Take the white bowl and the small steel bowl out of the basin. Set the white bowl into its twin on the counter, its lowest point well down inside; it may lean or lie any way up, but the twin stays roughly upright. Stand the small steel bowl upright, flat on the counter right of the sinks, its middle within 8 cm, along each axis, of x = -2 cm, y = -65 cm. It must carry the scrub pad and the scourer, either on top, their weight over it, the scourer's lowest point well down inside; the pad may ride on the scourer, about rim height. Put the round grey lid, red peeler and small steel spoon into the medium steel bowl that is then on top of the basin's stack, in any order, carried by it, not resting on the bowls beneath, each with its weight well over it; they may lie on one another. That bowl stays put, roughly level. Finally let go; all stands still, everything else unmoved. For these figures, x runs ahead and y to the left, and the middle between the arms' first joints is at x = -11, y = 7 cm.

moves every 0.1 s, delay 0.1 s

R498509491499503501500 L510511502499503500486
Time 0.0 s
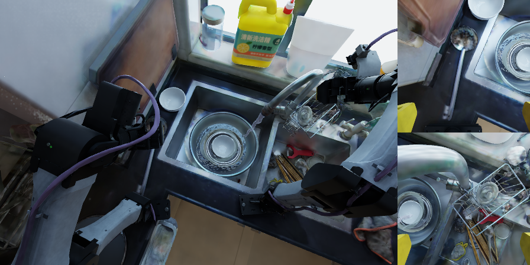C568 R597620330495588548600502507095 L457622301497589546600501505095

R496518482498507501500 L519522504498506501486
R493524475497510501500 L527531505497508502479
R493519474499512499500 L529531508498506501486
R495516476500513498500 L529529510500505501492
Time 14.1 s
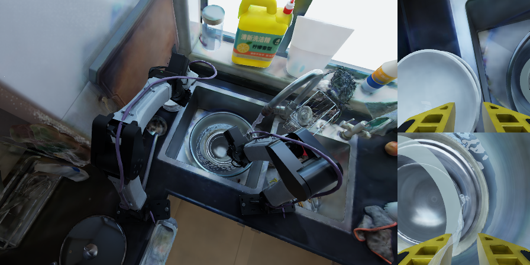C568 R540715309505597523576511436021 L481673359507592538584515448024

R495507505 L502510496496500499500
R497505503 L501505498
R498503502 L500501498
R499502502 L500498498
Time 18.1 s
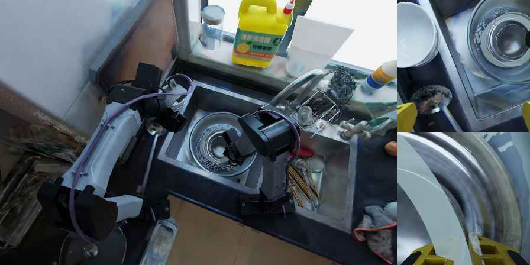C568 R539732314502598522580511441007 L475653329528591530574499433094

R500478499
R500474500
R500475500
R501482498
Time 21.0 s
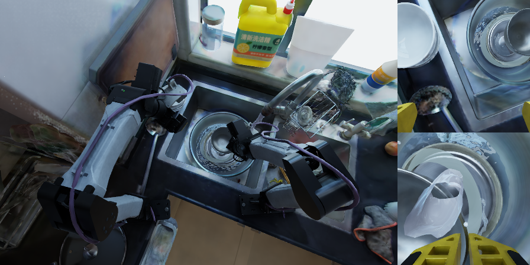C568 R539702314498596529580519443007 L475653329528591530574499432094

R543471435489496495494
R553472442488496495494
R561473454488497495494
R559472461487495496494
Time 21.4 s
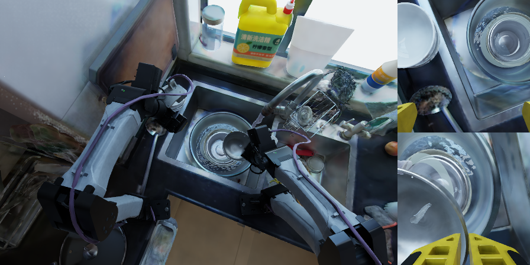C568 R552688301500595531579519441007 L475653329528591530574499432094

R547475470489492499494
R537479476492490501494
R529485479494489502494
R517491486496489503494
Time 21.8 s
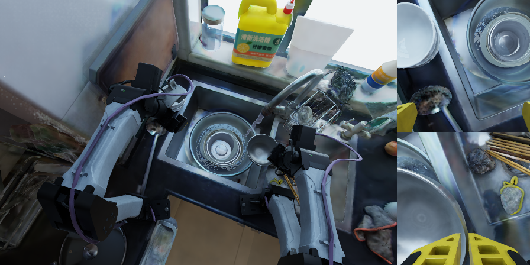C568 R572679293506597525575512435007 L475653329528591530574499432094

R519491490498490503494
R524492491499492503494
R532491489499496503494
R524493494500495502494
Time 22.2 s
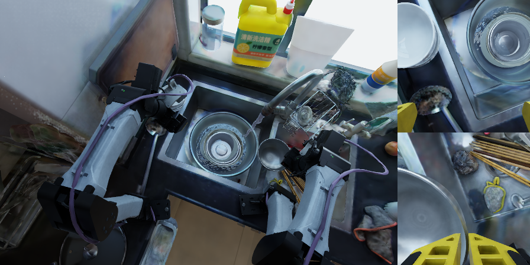C568 R582676289505598521575510434007 L475653329528591530574499432094

R524494495501493502494
R527495494502494503494
R536493492503497502494
R528494496503496501494
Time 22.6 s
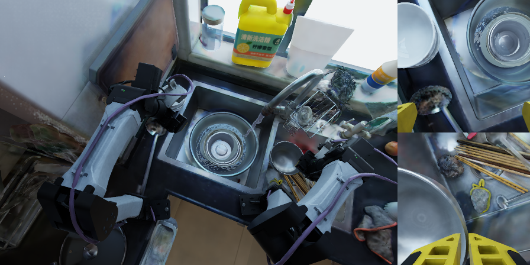C568 R592674285504598519573510433007 L475653329528591530574499432094

R528496498503495501494
R531496497503496501494
R539496494504498502494
R532497497504498501494
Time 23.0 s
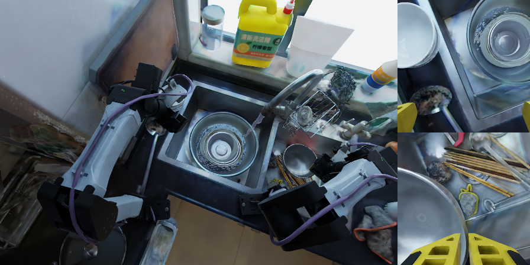C568 R602673281504598518573510432007 L475653329528591530574499432094

R532498498504497501494
R534498499504497501494
R540498497504498502494
R532499498503499502494
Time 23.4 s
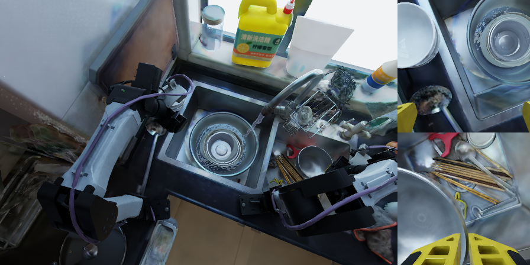C568 R614671279504598519572510431007 L475653329528591530574499432094

R532500500504498501494
R533500500504498502494
R540501498503499502494
R531502499503499503494
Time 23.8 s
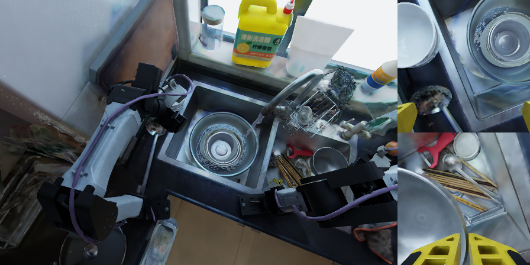C568 R627670277506598519572509431007 L475653329528591530574499432094

R529503500503499503494
R531503499503499503494
R538503498503500504494
R529505499504500504494
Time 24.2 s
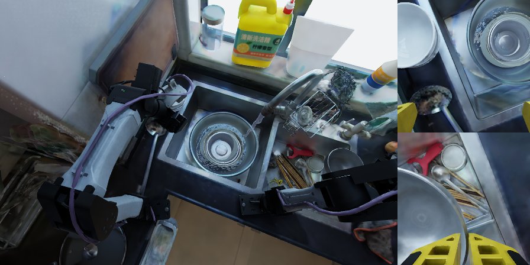C568 R639669276507598519572508431007 L475653329528591530574499432094

R528506500504500504494
R528507500504500505494
R537507500504500505494
R528508501503500505494
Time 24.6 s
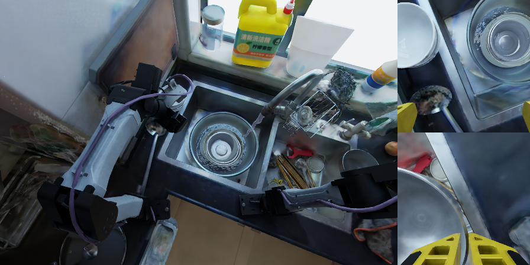C568 R652669275508598519571508430007 L475653329528591530574499432094

R526510500503500506494
R525511500503500506494
R534512499503500506494
R525514499503501506494
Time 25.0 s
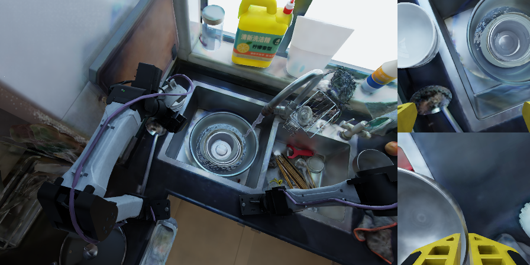C568 R664669275509598519571507430007 L475653329528591530574499432094

R523518499504501507494
R522521499504501507494
R528522499504501506494
R519521500504501506494
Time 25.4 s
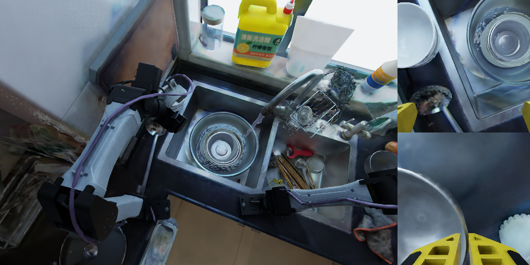C568 R676671274510598519570507429007 L475653329528591530574499432094

R508525502503501507494
R500527503503500507494
R500529503504500507494
R502529503504500506494
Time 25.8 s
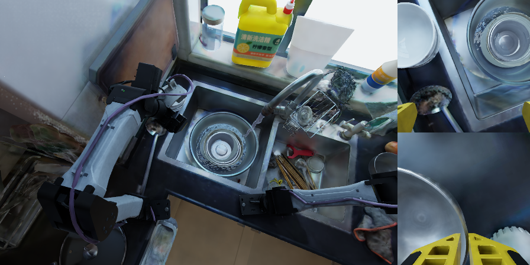C568 R681675273508598519569508428007 L475653329528591530574499432094

R503526503504500504494
R503522503504500503494
R502520504504500502494
R499523504504500503494
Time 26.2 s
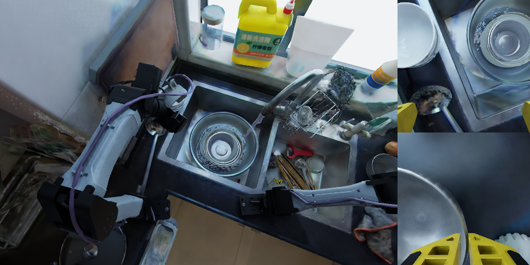C568 R682679273507598519569508428007 L475653329528591530574499432094

R497526504504500504494
R496526503504500505494
R497521504504500504494
R497519504504500504494
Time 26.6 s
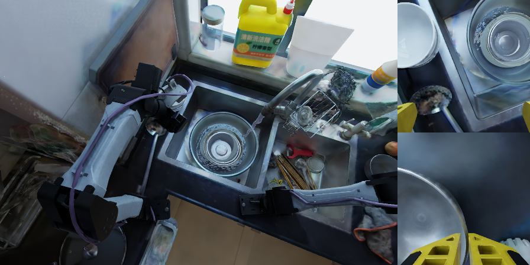C568 R683681273508598519569508428007 L475653329528591530574499432094

R495519503504500505494
R494518503504500505516
R494518504504500505516
R495517503503500505513
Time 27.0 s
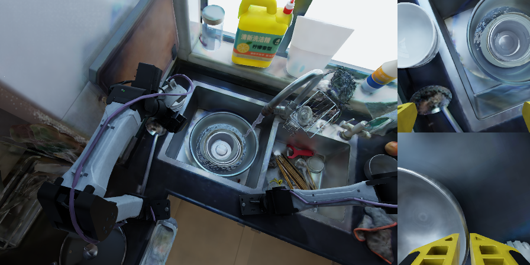C568 R683682274508598520569509428014 L475653329528591530574499432094

R497513502501500504500
R498508501
R498503500
R498501500
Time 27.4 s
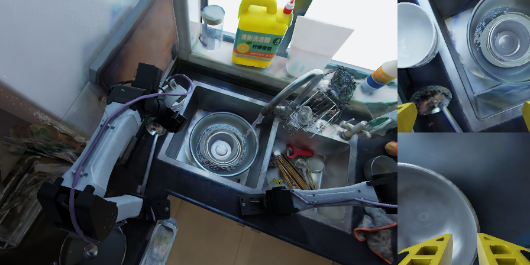C568 R682686274505598522569512428021 L475653329528591530574499432094

R498501501
R498501501
R498501500
R498501500
R498501500
hold
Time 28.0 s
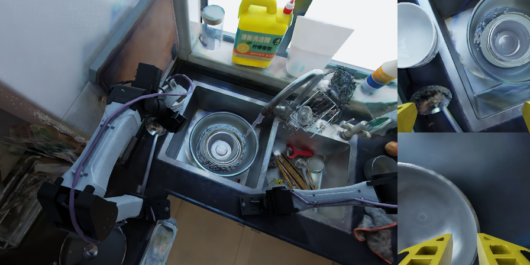C568 R682686274505598522569513428021 L475653329528591530574499432094

hold
hold
hold
hold
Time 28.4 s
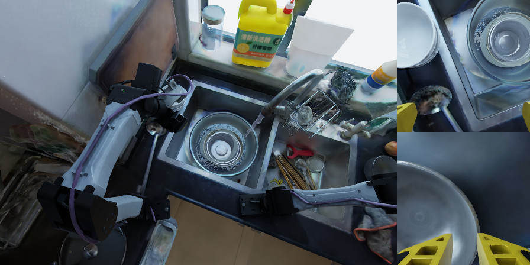C568 R682686274504598522568513428021 L475653329528591530574499432094

hold
R501486499
R500473499
R487468501500501497500
R473469503501501495500
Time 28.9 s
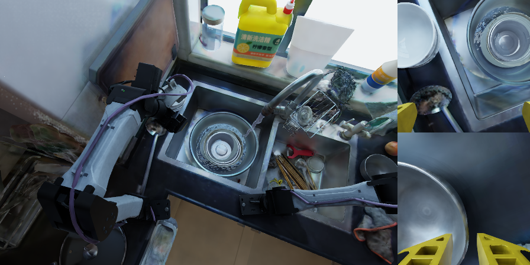C568 R681683274503598521568514428021 L475653329528591530574499432094

R467472504501502495500
R474468505501502487510
R479471508501503482510
R473479511502503482506
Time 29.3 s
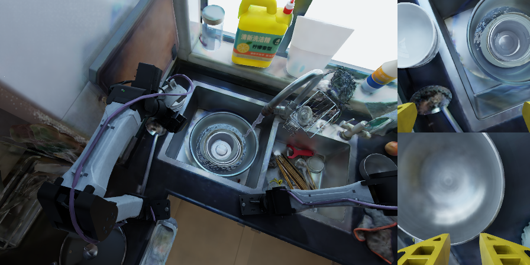C568 R667681273500598521567516427028 L475653329528591530574499432094

R489482510502502483500
R494486511502502482500
R491492511502502481500
R478497513502502482500
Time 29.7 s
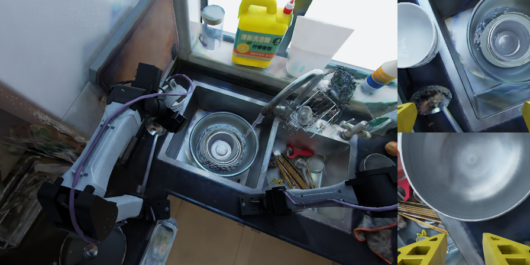C568 R656681275507597522566512426031 L475653329528591530574499432094

R478498516503502481500
R486501518504502480500
R490505519504502479500
R492510521504502480500
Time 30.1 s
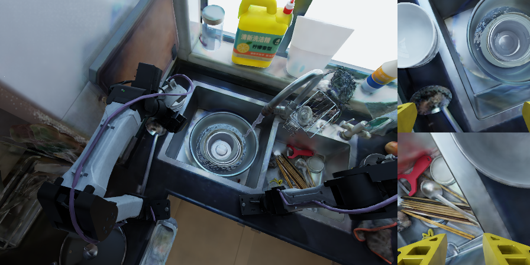C568 R641686278513596523567509426031 L475653329528591530574499432094

R495511522505502480500
R499512522505502480500
R509502516504502481500
R510502517504502481500
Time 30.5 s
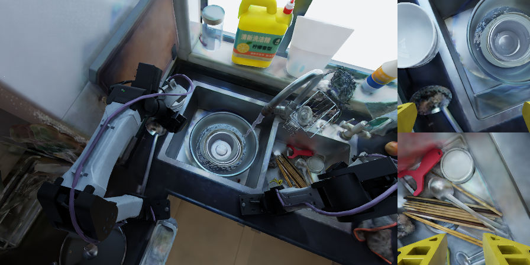C568 R631696283518595526568507427031 L475653329528591530574499432094

R510504520505502480500
R502512523505501481500
R506504518505502484500
R511504519505502483500
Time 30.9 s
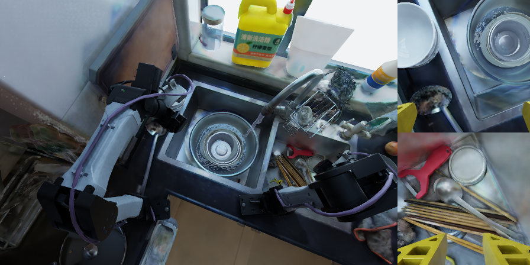C568 R625704288524593528569504428031 L475653329528591530574499432094

R511508521506502483500
R500518525506501484500
R503510518505502486500
R509507521506503485500
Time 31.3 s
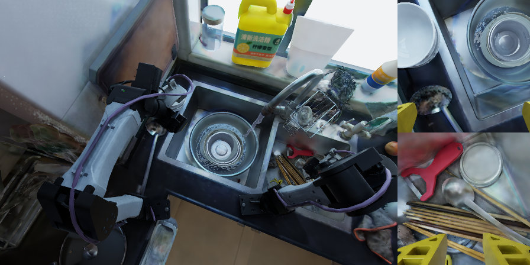C568 R619712292527591530571502429031 L475653329528591530574499432094

R514505525507503483500
R505514529507501484500
R506506521506502486500
R512502523508503485500
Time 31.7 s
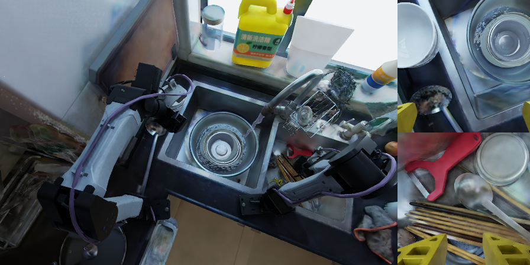C568 R614721297530590531572500431031 L475653329528591530574499432094

R518498526509503483500
R512503527508502485500
R509502523507502487500
R515493519507503488500
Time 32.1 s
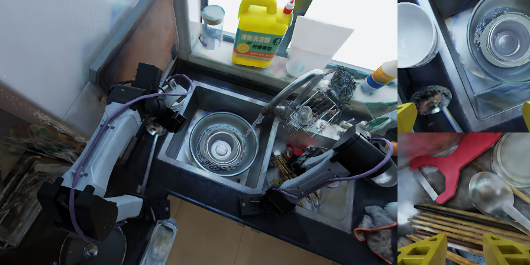C568 R611727301533588533573498432031 L475653329528591530574499432094

R517491518507504488500
R516491517507504489500
R513494517506503490500
R512494515506502491500
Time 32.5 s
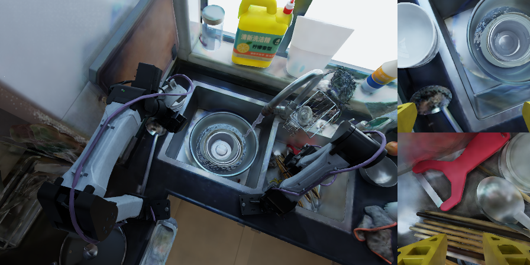C568 R611730304536587534573497431031 L475653329528591530574499432094

R513492515506502491500
R513492515506502491500
R512493515506502492500
R512492515505502492500
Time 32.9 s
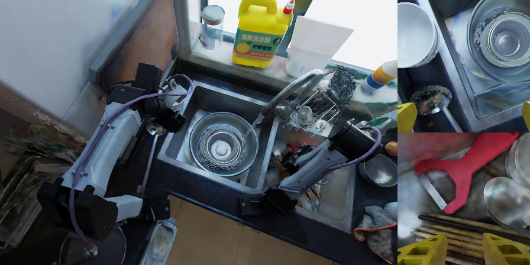C568 R611732306537586535573496432031 L475653329528591530574499432094

R512490512505502492500
R512488511505502492500
R512488509505502493500
R511488508505502494500
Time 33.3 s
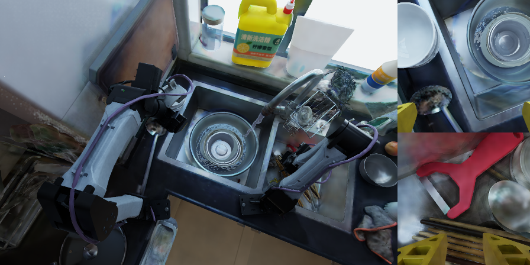C568 R611733307538586535573496432031 L475653329528591530574499432094

R511488508505502494500
R511488508505502494500
R510489507504502494500
R508491506503501495500
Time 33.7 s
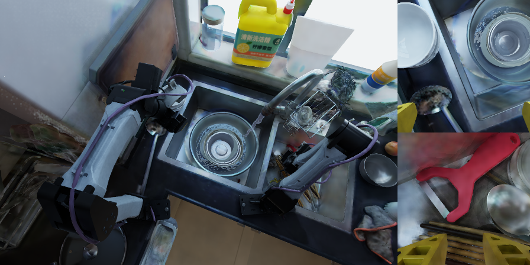C568 R612732308540584536572495431031 L475653329528591530574499432094

R506493505502501496500
R504495503
R502496502
R501497501
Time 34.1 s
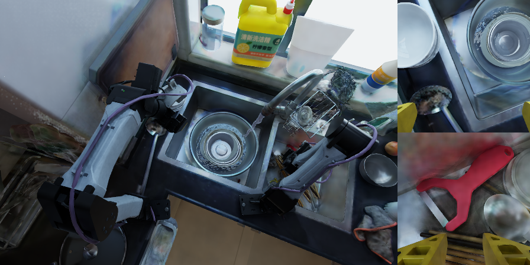C568 R613731309543582537571494430031 L475653329528591530574499432094

R501498501
hold
hold
hold
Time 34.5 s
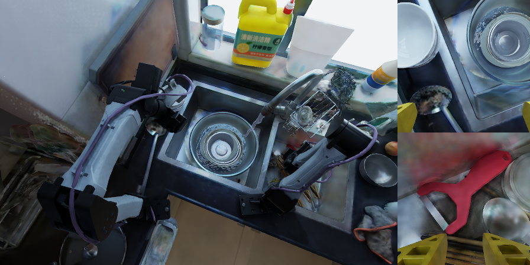C568 R614730309544581538571494430031 L475653329528591530574499432094

R504508505503500501500
R508516510505500500500
R511524513506500501500
R511529513505500503500
R509525510503500504500
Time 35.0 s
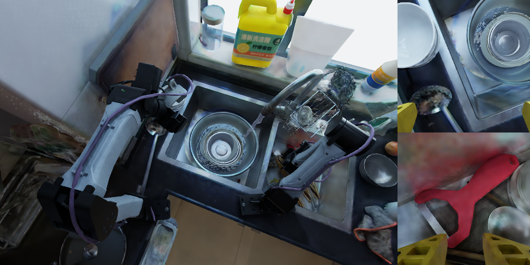C568 R616734312545580540571496430031 L475653329528591530574499432094

R506524506500500505500
R500520501499500505500
R495519496498500506500
R492517492498500506500
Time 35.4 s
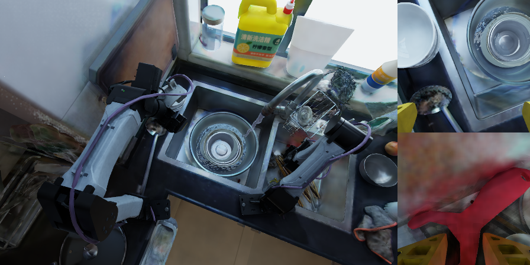C568 R620738317545579542571497430031 L475653329528591530574499432094

R492516492498500506500
R493514493498500505495
R494513493498500505495
R494512493498500505491
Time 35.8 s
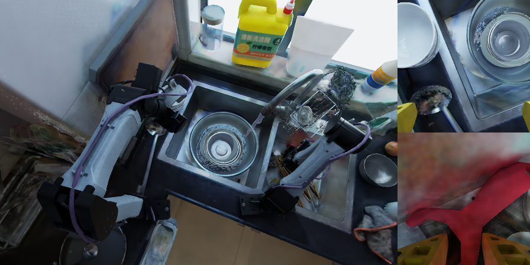C568 R620739317544579542571498430028 L475653329528591530574499432094

R493512493498500505491
R494510493498500504491
R492509495498500504491
R493508495498500504491
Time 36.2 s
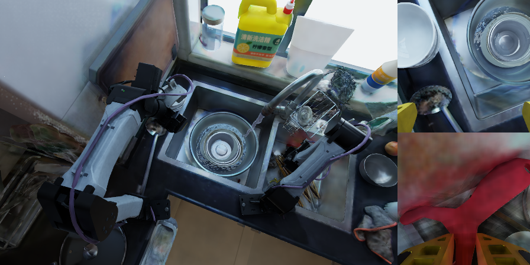C568 R620740316543580542571499429019 L475653329528591530574499432094

R493508495498500504495
R493508495498500503495
R493501495499500502495
R493495495501500500506
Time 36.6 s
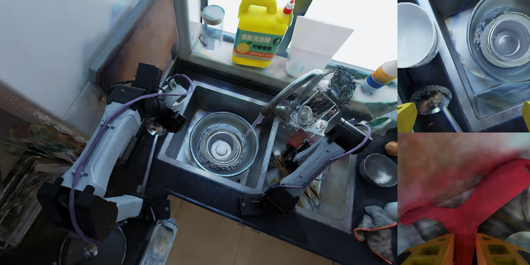C568 R620740316544579543571499429018 L475653329528591530574499432094

R494485496503499497500
R496476497505500494500
R501477501505500493500
R509477507506500493500
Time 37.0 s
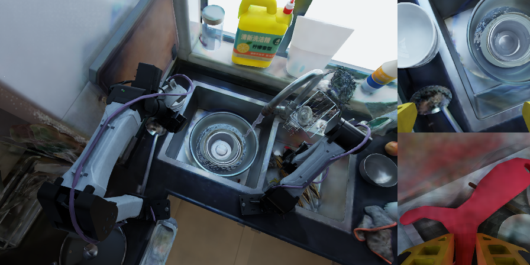C568 R616740313542581542571500430018 L475653329528591530574499432094

R515478513507500492500
R515478513506500492500
R515479513506501492500
R515479512506501492500
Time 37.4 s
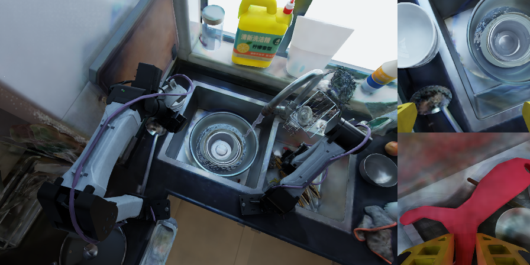C568 R615739312541580543571501430018 L475653329528591530574499432094

R513482510505501493500
R508489506503500495500
R504495502
hold
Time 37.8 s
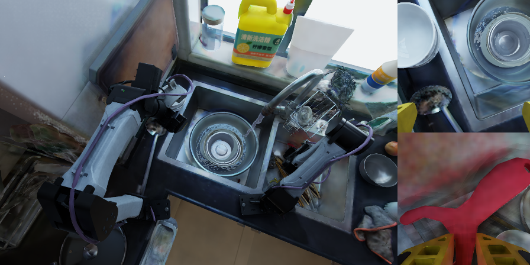C568 R618734316546575547571501430018 L475653329528591530574499432094

hold
hold
hold
hold
